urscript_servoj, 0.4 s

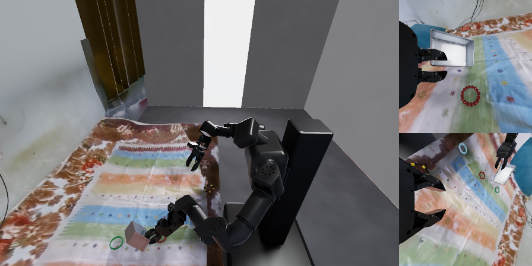R joints -12 -52 4 -132 -58 80 5, 421 -217 187, 44 39 -81, 65 -76 -1, 30. L joints -73 48 -99 -104 7 64 -10, 600 289 123, 71 16 -68, -69 1 -72, 2. Camera 283 825 1173, 5 -84 -54, -100 -6 0
servoj([-0.2076, -0.9020, 0.0778, -2.3023, -1.0112, 1.4047, 0.0931]) # right
rq_move(162) # right
servoj([-1.2689, 0.8347, -1.7297, -1.8144, 0.1162, 1.1172, -0.1676]) # left
rq_move(249) # left

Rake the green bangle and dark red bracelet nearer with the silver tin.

rq_move(163) # right
servoj([-1.3156, 0.5637, -1.7125, -1.2080, 0.1168, 0.8419, -0.2685]) # left
rq_move(255) # left
